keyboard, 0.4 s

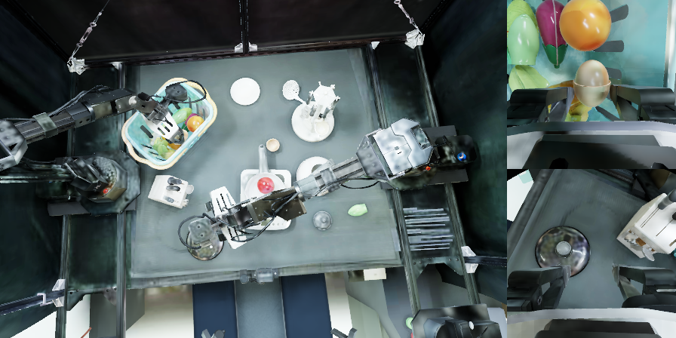R -116 846 52, -56 83 -5, -35 -19 92, 51. L -238 881 304, 34 94 -10, 67 -31 -67, 38. Camera 964, -1 97 23, 100 1 0

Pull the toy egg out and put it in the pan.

R> d2 r20 w40 i2 q5 j4 L> a3 r26 w6 e6 l5 x38
